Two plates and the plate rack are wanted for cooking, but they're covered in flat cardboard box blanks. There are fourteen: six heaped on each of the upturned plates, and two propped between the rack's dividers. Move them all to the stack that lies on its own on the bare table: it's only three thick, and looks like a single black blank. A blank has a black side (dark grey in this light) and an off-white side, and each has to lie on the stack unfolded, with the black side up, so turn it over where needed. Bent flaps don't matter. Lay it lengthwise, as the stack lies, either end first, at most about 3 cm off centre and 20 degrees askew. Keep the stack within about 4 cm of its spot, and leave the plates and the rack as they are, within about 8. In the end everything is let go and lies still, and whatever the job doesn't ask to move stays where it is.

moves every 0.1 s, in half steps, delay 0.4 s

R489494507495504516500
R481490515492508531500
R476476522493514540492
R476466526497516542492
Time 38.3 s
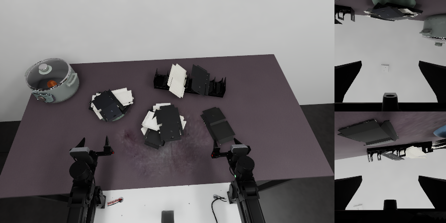C560 R574720338484526595402484488105 L421704333498515599400509496106

R472468528497516544491
R468472528497518544494
R462474525497518544492
R458474525499518546495
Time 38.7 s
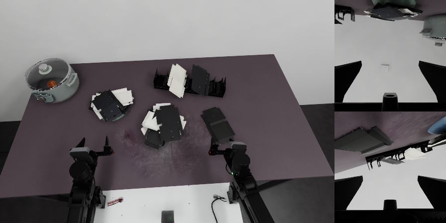C560 R568720341482532593408461496097 L421704333498515599400509496106

R454478523499518546493
R450480520499518546495
R445484514499520546492
R441486510499520546494
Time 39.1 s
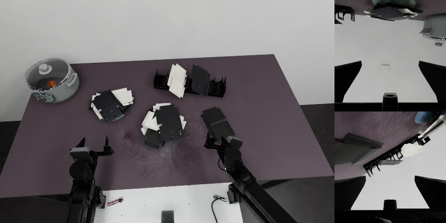C560 R559719344482533593421439506088 L421704333498515599400509496106

R439490505498518548492
R438494501500518548495
R434498491500518548492
R435500485500518548494
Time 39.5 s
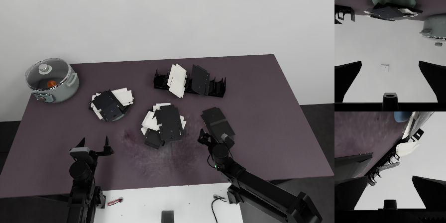C560 R548719346482533593437424515079 L421704333498515599400509496106

R443502480501516544492
R453504480501514538495
R463504483502512532500
R481500491500508520500
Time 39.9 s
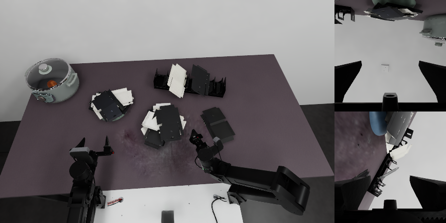C560 R535720344481529594462410521070 L421704333498515599400509496106

R487500491501508516495
R487504489501506512495
R485506487501506512500
R489504489501506512500
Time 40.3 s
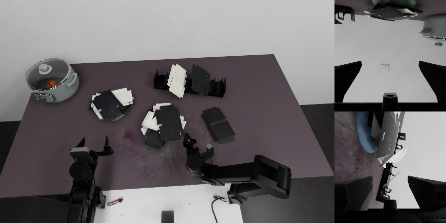C560 R527721340481526595481404522065 L421704333498515599400509496106

R491504491501504510500
R492504493501504508500
R490504493502504506500
R490504493502504506500
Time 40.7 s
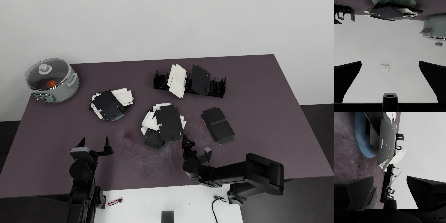C560 R523722337481524595490403522061 L421704333498515599400509496106

R494502494500504506500
hold
hold
R504502502
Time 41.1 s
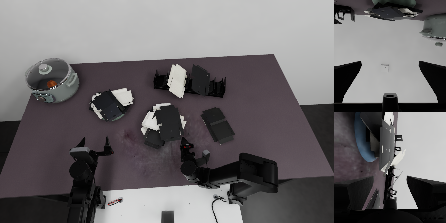C560 R521723336481523595494403522061 L421704333498515599400509496106

R504502502
R500518500500516494500
R496532498501532490500
R497530516501528492500
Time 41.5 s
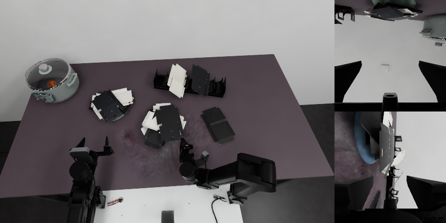C560 R521723335481523596497403523061 L421704333498515599400509496106

R501520534502520494500
R501510546502510498500
R496502548
R494500530
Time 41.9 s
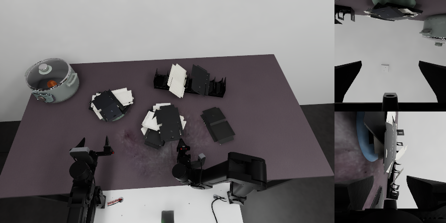C560 R519727336494523597495403522061 L421704333498515599400509496106

R493502512
R496504502
R498504498502498498480
R498506496504498498480
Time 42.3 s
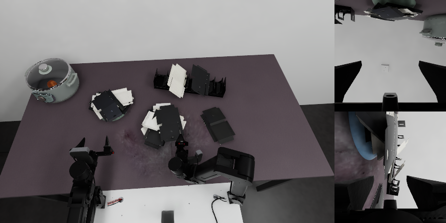C560 R520728344500521598497402521061 L421704333498515599400509496106

R500504496504500498469
R502502496506500500478
R504502496506500500468
R504502496506500500479
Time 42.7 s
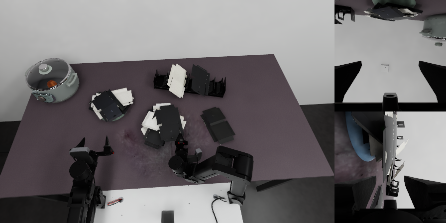C560 R519728344499520598497402520042 L421704333498515599400509496106

R502500496504502500492
hold
R502484500
R500470500
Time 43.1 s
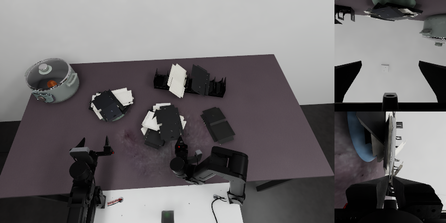C560 R519728344499517599498402517000 L421704333498515599400509496106

R500460500
R504462498
R504478500
R502494500
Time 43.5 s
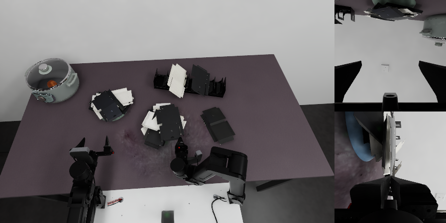C560 R519724344499516599498401516000 L421704333498515599400509496106

hold
hold
hold
hold
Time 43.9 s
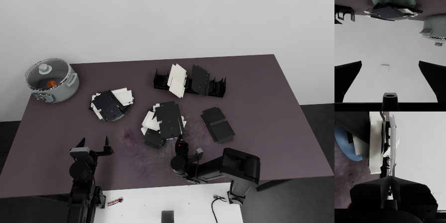C560 R519721343499516599497401516000 L421704333498515599400509496106

R528488506496498498500
R553476514492496495500
R565472517490492495500
R537488509492492495500
R538494507490492493500
R551490510488492493500
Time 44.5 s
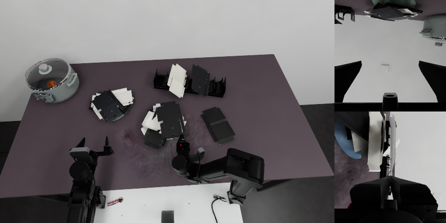C560 R524717345499518598498402518000 L421704333498515599400509496106

R567482515488492493500
R539494509490492493500
R538498507490490493500
R551494510488490495500
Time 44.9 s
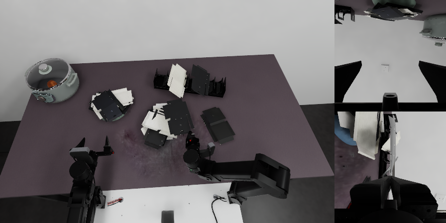C560 R535713347497523597496403523000 L421704333498515599400509496106

R567486513488490495500
R538498507492490495500
R536500507490490495500
R551496510490490495500
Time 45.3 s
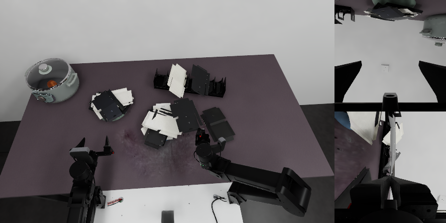C560 R545710350495529596493404528000 L421704333498515599400509496106

R557490510490490495500
R553492512490488495500
R557492512490488495500
R543492509492488497500
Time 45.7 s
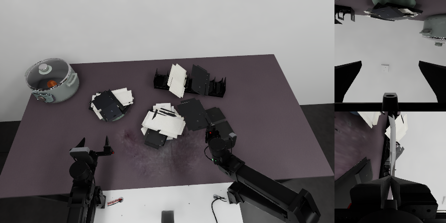C560 R557710352493535593490407534000 L421704333498515599400509496106

R543492511494486498500
R553492514494486498500
R551492514494488498500
R549494514494486498500
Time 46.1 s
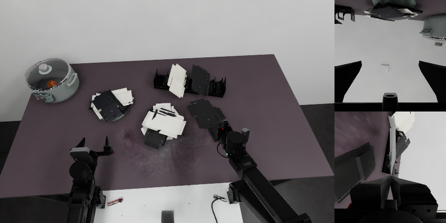C560 R569710354491542590487410541000 L421704333498515599400509496106

R557496514494486496500
R561498515496488496500
R544520505498488496500
R528544498502490498500
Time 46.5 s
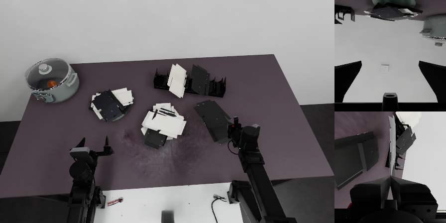C560 R581710356487549587485413547000 L421704333498515599400509496106

R514534497504492498500
R508530499506494498500
R504536498508496497500
R504548494506496498500
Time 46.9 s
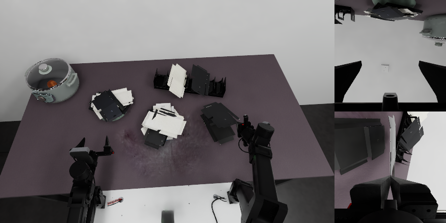C560 R591718356484554583483416551000 L421704333498515599400509496106

R508540499508496497500
R506516504508498497500
R504512500508498497500
R504518498506498496500
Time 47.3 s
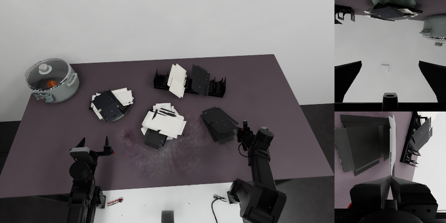C560 R592726354483554583483416551000 L421704333498515599400509496106

R502522496
R502508500506498498500
R500504500506498498500
R500506498506498498500
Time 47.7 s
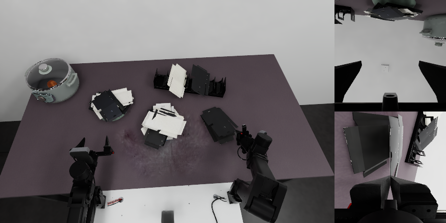C560 R594733353483553583483415551000 L421704333498515599400509496106

R500508496
R500506496504496498500
R498504498504496498500
R498506498
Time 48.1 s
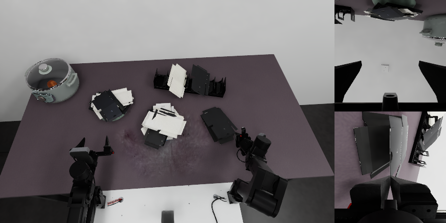C560 R594736352484553583483415550000 L421704333498515599400509496106

R498504498
hold
R496494502
R496494502
